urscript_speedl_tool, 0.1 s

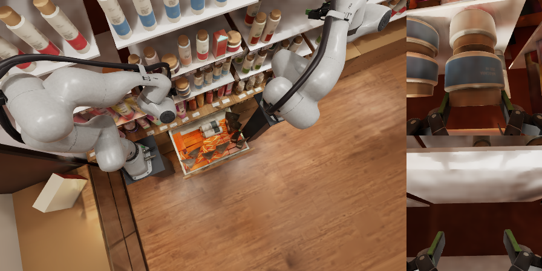R 549 727 838, -33 53 78, -92 1 -39, 91. L -239 974 526, -23 64 73, -96 -1 -29, 76. Camera 1120, 0 97 25, 100 1 0

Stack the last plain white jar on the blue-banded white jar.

speedl(in_tool([0.000, 0.000, 0.000, 0.00, 0.00, 0.00]), a=5) # right
rq_move(0) # right
speedl(in_tool([0.002, 0.003, 0.026, 0.00, 0.00, 0.00]), a=5) # left
rq_move(155) # left
